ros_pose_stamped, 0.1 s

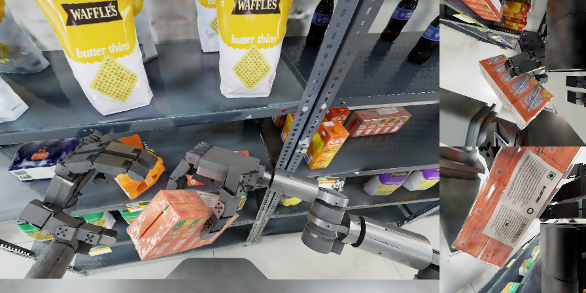R 226 48 262, -60 36 -71, -76 -54 37, 38, tips -102 -18 159, -129 -96 138, -97 -105 139, -51 -80 44, -35 -101 42. L 215 184 311, -31 -83 -45, 74 -51 43, 130, tips -106 21 158, -177 162 138, -155 184 138, -47 83 41, -29 104 41. Base. Head 0 50. Camera 37 -3 706, 65 -1 -76, 0 -100 1
right_pose: {position: {x: 0.2262, y: 0.0483, z: 0.2622}, orientation: {x: 0.791, y: -0.480, z: -0.379, w: 0.004}}
right_gripper: {position: 0.0381}
right_thumb: {thumb_x: -0.1021, thumb_y: -0.0185, thumb_z: 0.1594}
right_index: {index_x: -0.1291, index_y: -0.0962, index_z: 0.1380}
right_middle: {middle_x: -0.0966, middle_y: -0.1054, middle_z: 0.1388}
right_ring: {ring_x: -0.0509, ring_y: -0.0798, ring_z: 0.0436}
right_little: {little_x: -0.0346, little_y: -0.1010, little_z: 0.0417}
left_pose: {position: {x: 0.2153, y: 0.1838, z: 0.3110}, orientation: {x: 0.801, y: 0.293, z: -0.341, w: 0.396}}
left_gripper: {position: 0.1304}
left_thumb: {thumb_x: -0.1058, thumb_y: 0.0213, thumb_z: 0.1578}
left_index: {index_x: -0.1774, index_y: 0.1618, index_z: 0.1377}
left_middle: {middle_x: -0.1548, middle_y: 0.1845, middle_z: 0.1377}
left_ring: {ring_x: -0.0465, ring_y: 0.0834, ring_z: 0.0408}
left_little: {little_x: -0.0288, little_y: 0.1039, little_z: 0.0408}
base: {forward: 0.0000, left: 0.0000, turn_left: 0.000}
head: {pan: -0.002, tilt: 0.873}

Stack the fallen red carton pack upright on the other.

right_pose: {position: {x: 0.2272, y: 0.0467, z: 0.2618}, orientation: {x: 0.789, y: -0.487, z: -0.375, w: 0.005}}
right_gripper: {position: 0.0202}
right_thumb: {thumb_x: -0.1018, thumb_y: -0.0189, thumb_z: 0.1593}
right_index: {index_x: -0.1294, index_y: -0.0966, index_z: 0.1381}
right_middle: {middle_x: -0.0968, middle_y: -0.1056, middle_z: 0.1389}
right_ring: {ring_x: -0.0510, ring_y: -0.0799, ring_z: 0.0432}
right_little: {little_x: -0.0347, little_y: -0.1011, little_z: 0.0415}
left_pose: {position: {x: 0.2170, y: 0.1835, z: 0.3087}, orientation: {x: 0.800, y: 0.302, z: -0.342, w: 0.390}}
left_gripper: {position: 0.1300}
left_thumb: {thumb_x: -0.1058, thumb_y: 0.0214, thumb_z: 0.1578}
left_ring: {ring_x: -0.0466, ring_y: 0.0835, ring_z: 0.0404}
left_little: {little_x: -0.0290, little_y: 0.1040, little_z: 0.0402}
head: {pan: -0.005, tilt: 0.873}
